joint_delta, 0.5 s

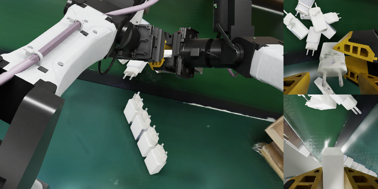R joints 19 92 60 -18 -33 101, 354 9 141, 33 70 -64, -83 -11 -54, 20. L joints -19 75 56 -30 16 -22, 324 50 180, 52 -46 -72, -19 -88 44, 56. Camera -173 159 704, 58 -18 -79, 6 -96 27

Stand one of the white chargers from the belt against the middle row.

R500500500500501500480 L498502504497492501460
